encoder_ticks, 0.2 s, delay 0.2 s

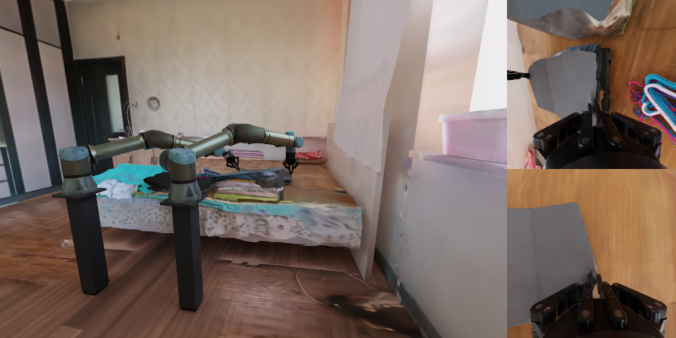R joints 50 -19 27 -108 -87 -220, 803 -787 103, 15 -5 -99, 1 -100 6, 12. L joints 47 -13 27 -138 -104 -58, 791 -349 120, 23 -54 -81, -12 81 -57, 10. Camera -887 -803 438, 97 18 -18, 19 -98 0
2611,1836,2360,824,1062,-455,12,2578,1900,2355,479,868,1392,10

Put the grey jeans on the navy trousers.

2611,1842,2360,821,1062,-456,0,2579,1905,2358,473,867,1392,0
